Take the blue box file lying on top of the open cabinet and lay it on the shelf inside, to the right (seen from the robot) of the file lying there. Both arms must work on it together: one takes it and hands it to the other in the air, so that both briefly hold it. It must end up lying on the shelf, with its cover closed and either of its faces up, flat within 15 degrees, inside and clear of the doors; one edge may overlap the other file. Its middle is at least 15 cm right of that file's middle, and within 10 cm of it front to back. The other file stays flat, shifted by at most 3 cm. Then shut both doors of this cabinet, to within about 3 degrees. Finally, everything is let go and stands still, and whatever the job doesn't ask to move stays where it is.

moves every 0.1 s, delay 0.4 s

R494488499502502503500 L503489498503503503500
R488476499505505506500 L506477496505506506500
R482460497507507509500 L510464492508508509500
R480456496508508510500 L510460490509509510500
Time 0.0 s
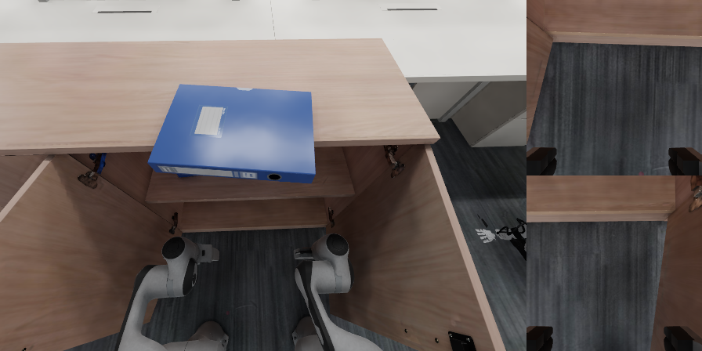C561 R561739280499600501600501503078e565654164 L433740276500600499600500507078e440653161

R478453497508509511500 L510458491510511511500
R477452498509510512500 L510457491510511512500
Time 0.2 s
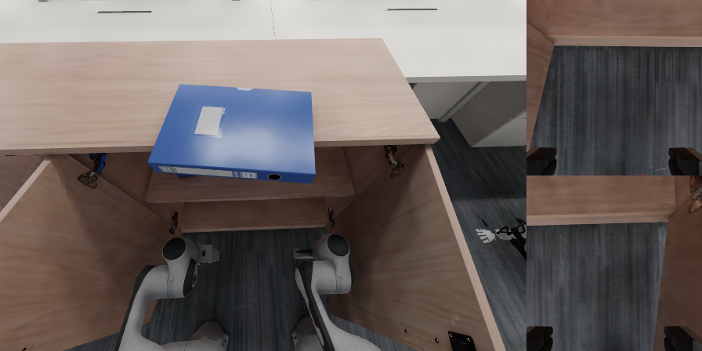C561 R559734280495600505600505499078e566656160 L434735276495600503600505502078e441655157

R477452498509510512500 L511458492510510512500
R478452498509509512500 L511458491510510511500
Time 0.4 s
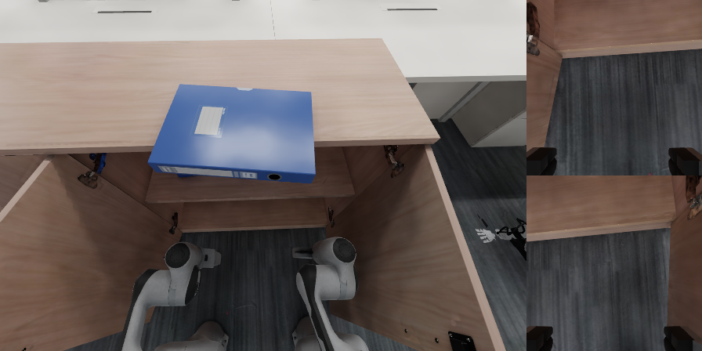C561 R555725280488599512599513494078e567659154 L436727274488599511599512496078e441659149

R479453499508509511500 L510458491510511511500
R479452500509510511500 L508458491510511511500
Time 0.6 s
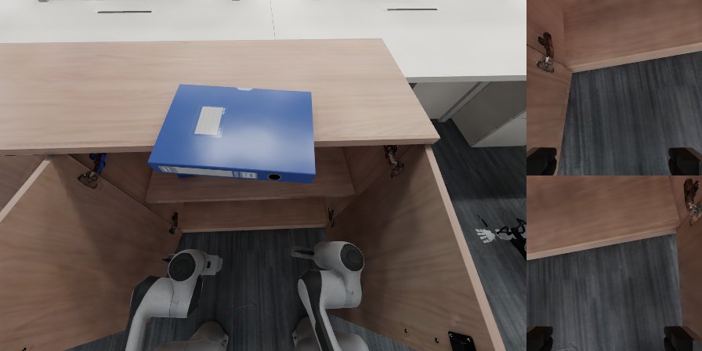C561 R550714279480596520597523487078e568663149 L438717272481596520597521489078e441664142

R480453501509510511500 L509459492510511512500
R480454500509510512500 L509459492509511512500
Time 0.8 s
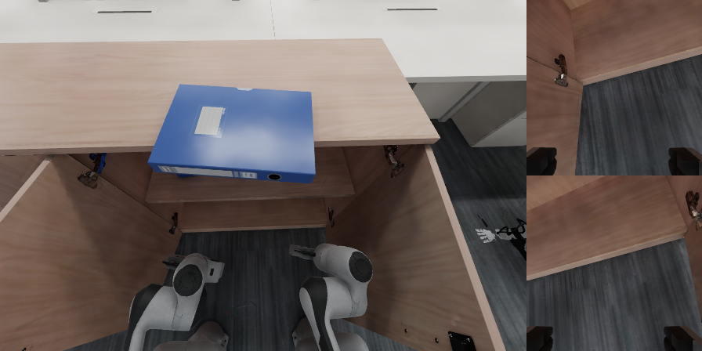C561 R545704279473592528593532483078e568666145 L441708271475592529594531483078e441669136

R481453501509510512500 L509458492510511511500
R481453502510509512500 L509458492510510511500
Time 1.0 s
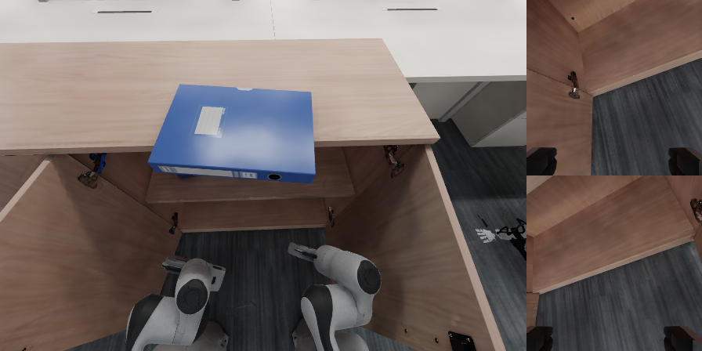C561 R541693279468587536588541478078e568669142 L443699269470587539589540478078e440674132

R482453502509509511500 L508459492510511511500
R483454502509510511500 L509459493510511511500
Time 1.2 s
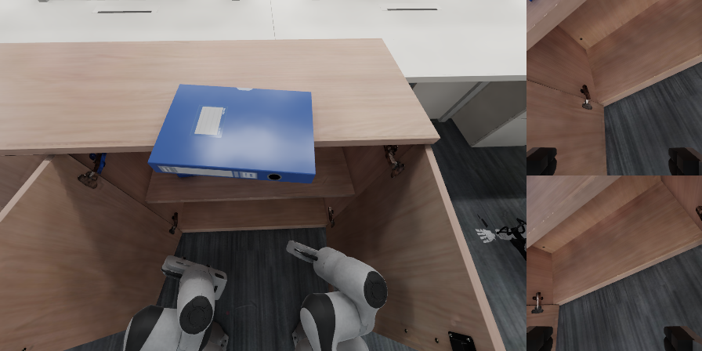C561 R537683279463581545582551475078e568671140 L445690267466581548583550474078e438678128

R483452503509510511495 L508459493510511511495
R483453503509510512495 L508459492510511511495
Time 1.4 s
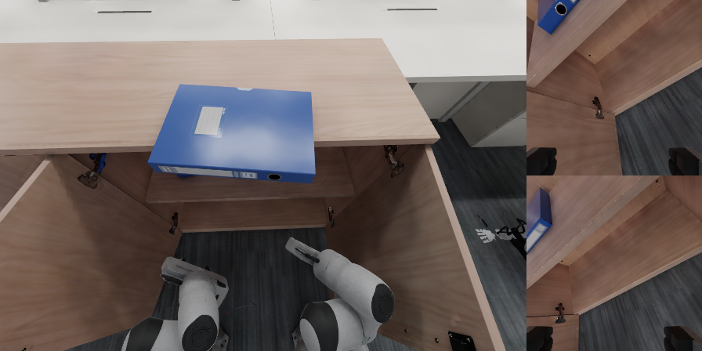C561 R533672279460574554575560474078e568672139 L447680266464574557576559472078e437681126

R484453504509510512500 L508459492510511511500
R484453505509510511500 L508458492511511511500
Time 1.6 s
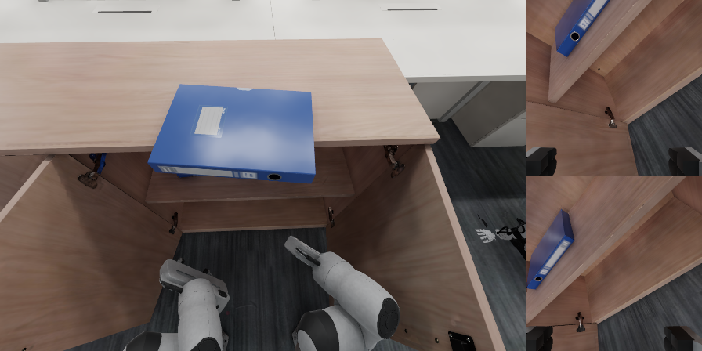C561 R530662280458567561568568473078e566673138 L449671264464566566568567470078e435684124

R483453506509510511500 L507458493510511511500
R484452506509510512500 L507458493510511511500
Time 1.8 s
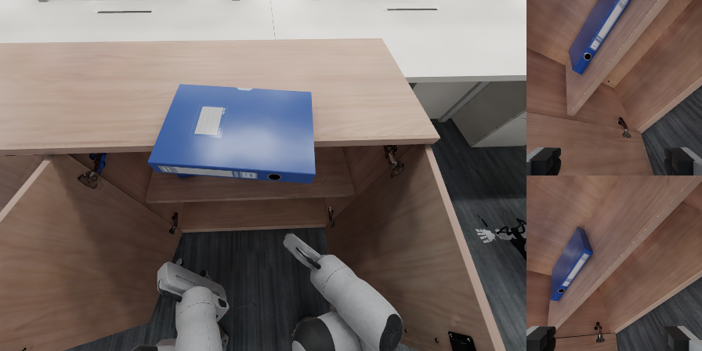C561 R526651280457558569559576473070e564673138 L451662262464558573559575470071e434686123

R485451506509510512500 L506457493510511511500
R486452506509510511500 L506458492510511511500
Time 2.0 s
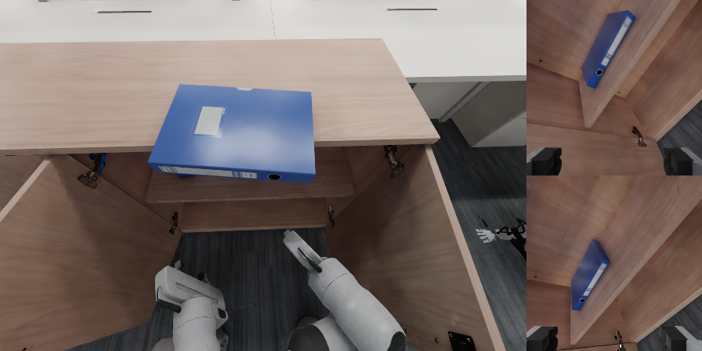C561 R523641280458549576550583475071e561672138 L453653261466548581550582472071e432688122

R486451507509510511500 L506458492510511511500
R485451507509510511500 L507457493510511511500
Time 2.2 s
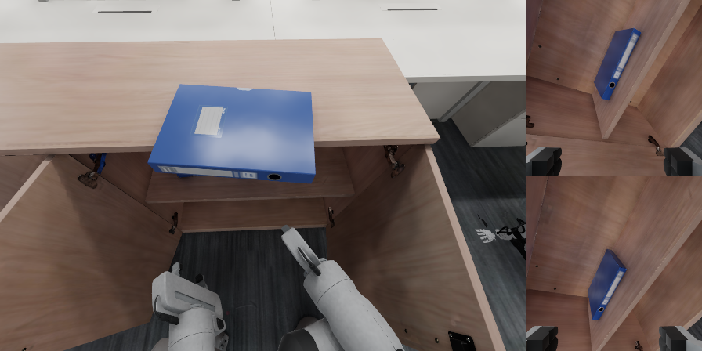C561 R520630281459540582540589477071e557672139 L454644259469539587541588475071e430688122

R486451508509510511500 L507457493510511511500
R487451508509510512500 L507457494510511511500
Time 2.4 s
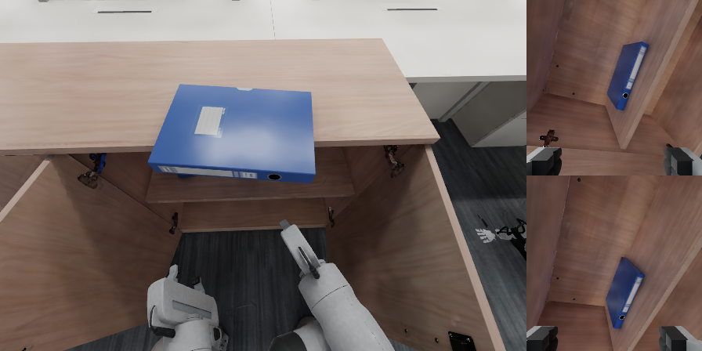C561 R517620282463530588531593481071e552670141 L456635257474530592531593479071e427689122

R489456508508509510500 L506461495509510510500
R490461507507508509500 L505465496508509509500
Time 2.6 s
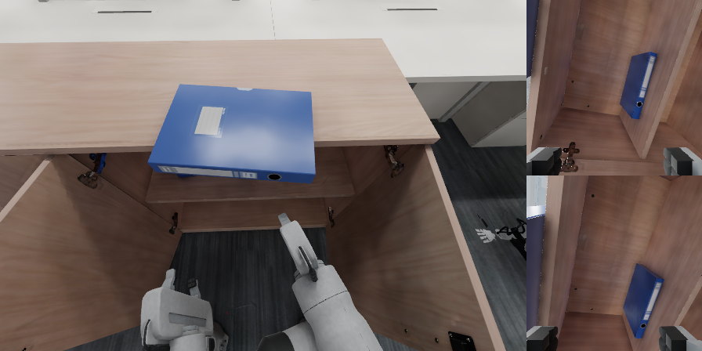C561 R514609283467521592522597486071e547669144 L458625255479520596521596484071e424688123

R493469505505506507500 L504473497506507507500
R494475505505505505500 L503477497505505505500
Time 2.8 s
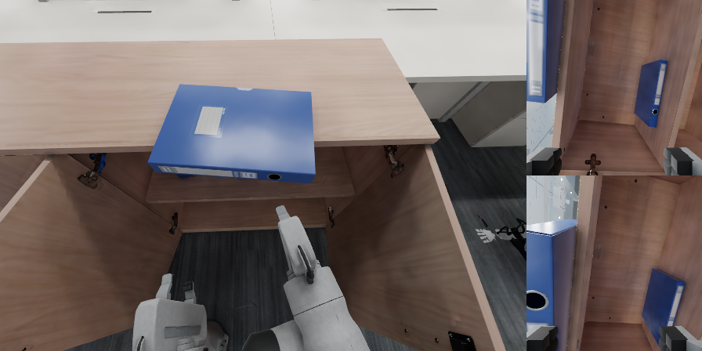C561 R511599284473512596512599491071e540668148 L459616253486511598512599491071e421687125

R497487503502502503500 L502489499502502503500
R499497502 L501496501
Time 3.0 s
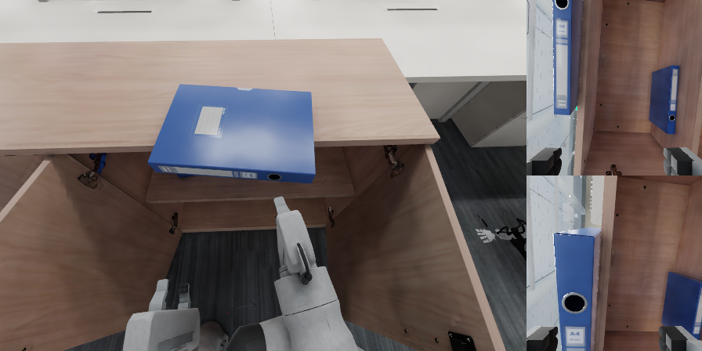C561 R509591286478505597505600496071e535667152 L460609252492504600504600496071e418685126

hold
hold
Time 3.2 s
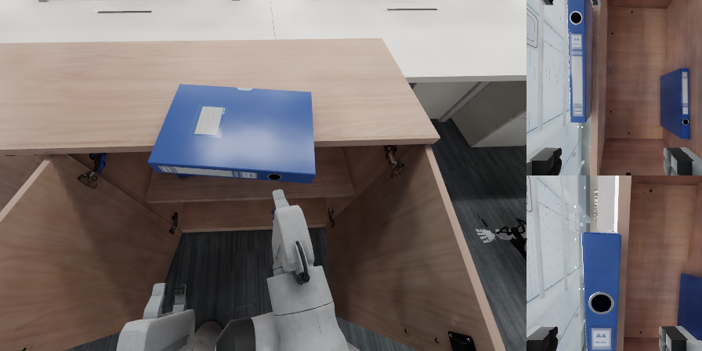C561 R508585286481500598501600500071e531667155 L461604251496500600500600500071e417684128

hold
hold
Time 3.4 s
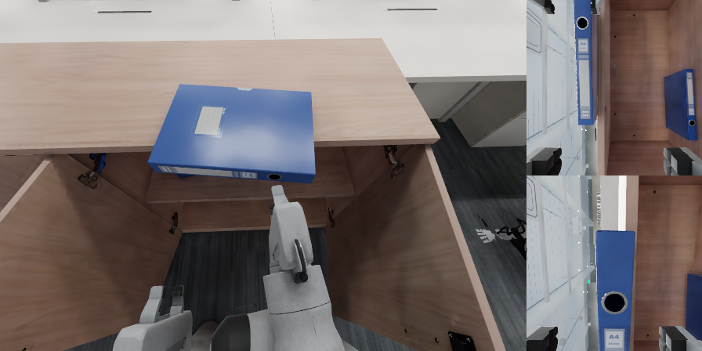C561 R508585287482500598500600500071e531666156 L461603251496500600500600500071e416684128

R498500510500500500495
R497499520500500500495
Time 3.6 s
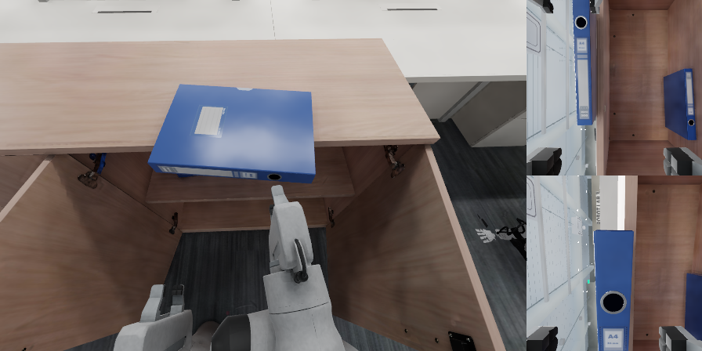C561 R508585287482500598500600500071e531666156 L461603251496500600500600500071e416683128

R496498528501500500493
R497498525
R496499516
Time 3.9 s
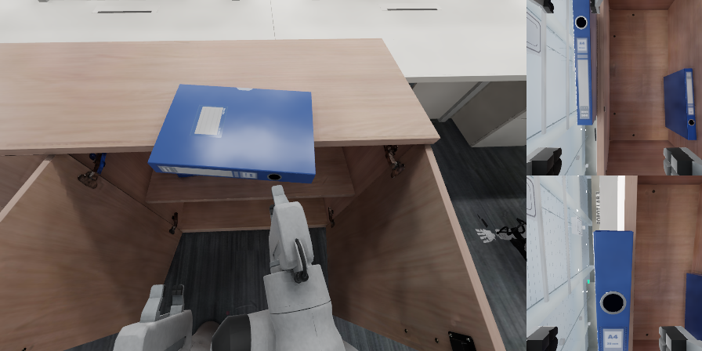C561 R507585287482500598500600500070e531665157 L461603251496500600500600500071e416683128

R497499511
R498498511
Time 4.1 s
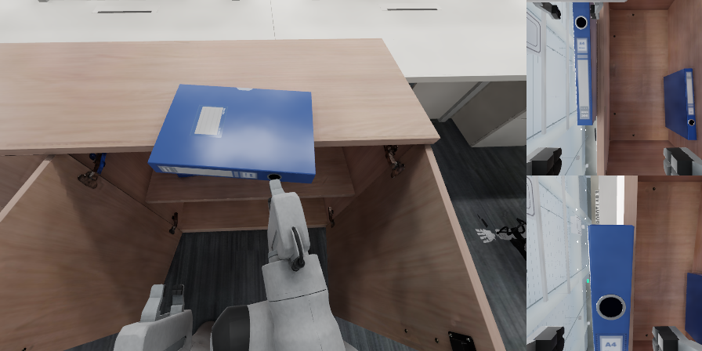C561 R507585293482500598500600500063e531663160 L461603251496500600500600500071e416683128

R498498512
R498498510
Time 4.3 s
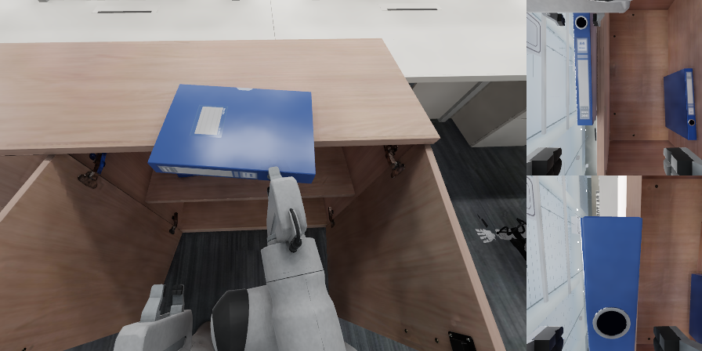C561 R506585297481500598500600500063e531662163 L461603251496500600500600500071e416683128

R498499508500500500495
R499499507500500500495
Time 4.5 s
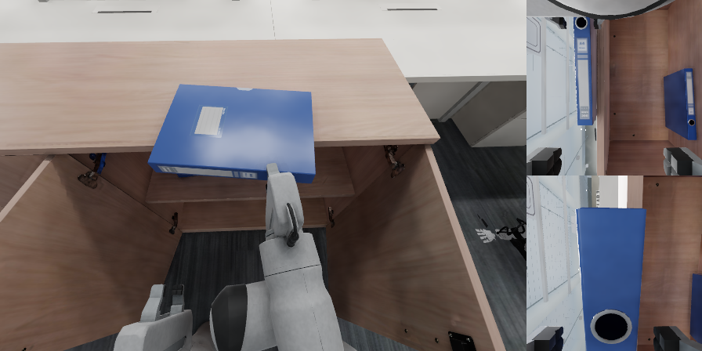C561 R506585299481500598500600500063e531661165 L461603251496500600500600500071e416683128

R499499508
R499499508
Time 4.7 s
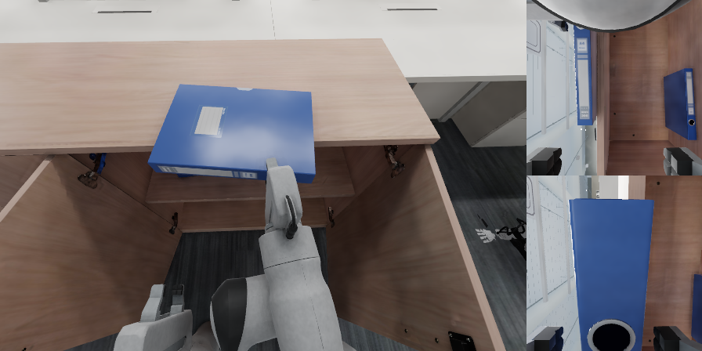C561 R505585301481500598500600500063e531660166 L461603251496500600500600500071e416683128

R498499505500501500460
R499499502500501500460
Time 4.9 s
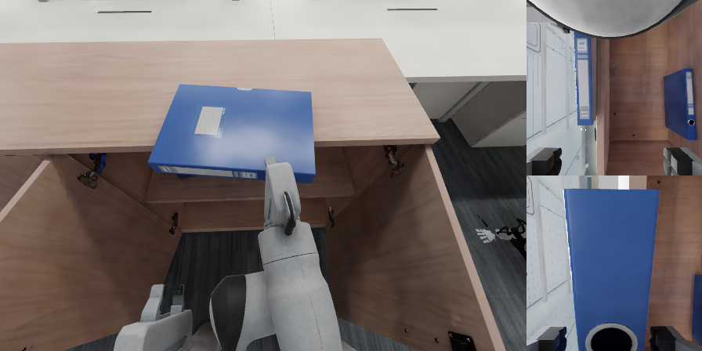C561 R505585302481500598500600500055e531660167 L461603251496500600500600500071e416683128

R499499500500500500460
R500498500500500501465
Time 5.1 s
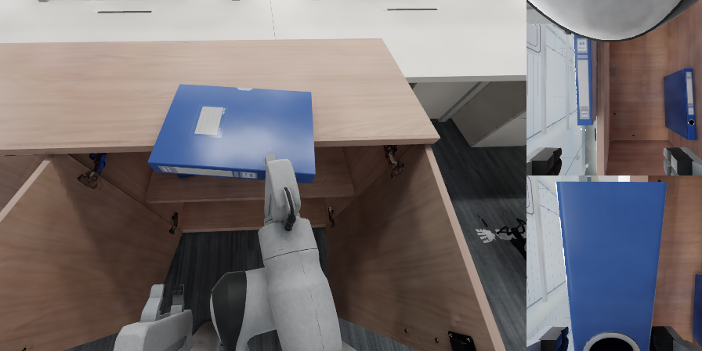C561 R505585304481500598500600500056e531659168 L461603251496500600500600500071e416683128

R500498500500500501465
R501498500500500500465
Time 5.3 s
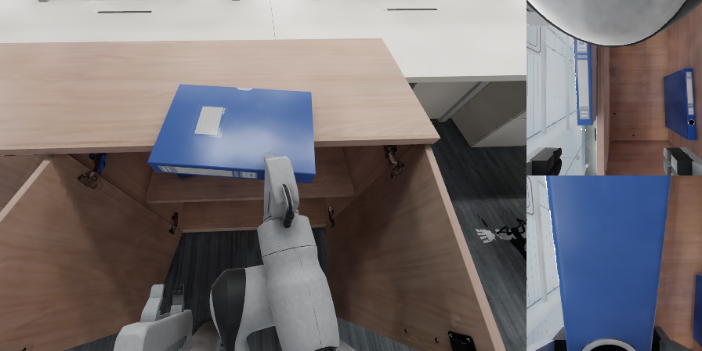C561 R505585305482500598501600500035e531659169 L461603251496500600500600500071e416683128

hold
hold
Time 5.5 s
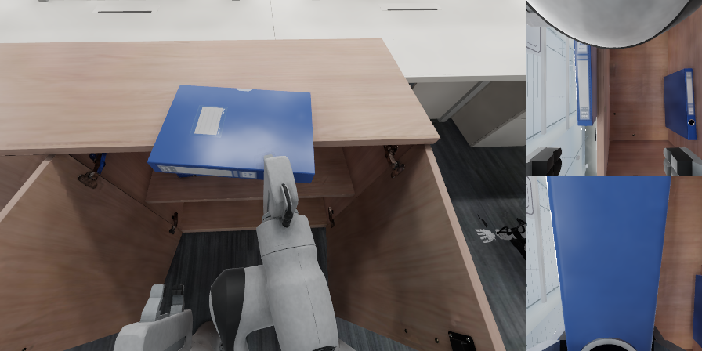C561 R505585305482500598500600500035e531659169 L461603251496500600500600500071e416683128

hold
hold
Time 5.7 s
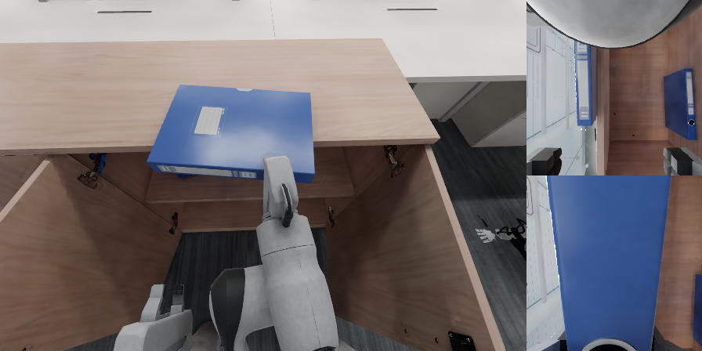C561 R505585305482500598500600500035e531659169 L461603251496500600500600500071e416683128

R500489494
R500480487
